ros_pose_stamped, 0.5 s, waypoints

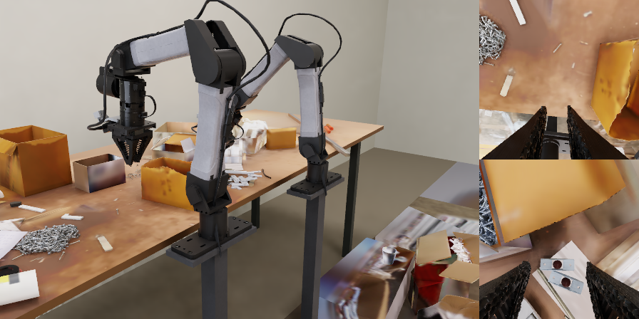R 385 -171 53, 54 -1 -84, -1 -100 0, 65. L 250 248 157, 8 2 -100, 16 -99 -1, 26. Camera -580 854 454, 60 -74 -29, -78 -63 0
right_pose: {position: {x: 0.3853, y: -0.1712, z: 0.0533}, orientation: {x: 0.959, y: -0.003, z: 0.283, w: 0.003}}
right_gripper: {position: 0.0653}
left_pose: {position: {x: 0.2498, y: 0.2481, z: 0.1565}, orientation: {x: -0.996, y: -0.082, z: -0.039, w: 0.008}}
left_gripper: {position: 0.0262}

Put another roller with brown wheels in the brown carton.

right_pose: {position: {x: 0.3840, y: -0.1708, z: 0.0151}, orientation: {x: 0.954, y: -0.001, z: 0.300, w: 0.004}}
left_pose: {position: {x: 0.2496, y: 0.2480, z: 0.1564}, orientation: {x: -0.996, y: -0.082, z: -0.038, w: 0.008}}
left_gripper: {position: 0.0260}
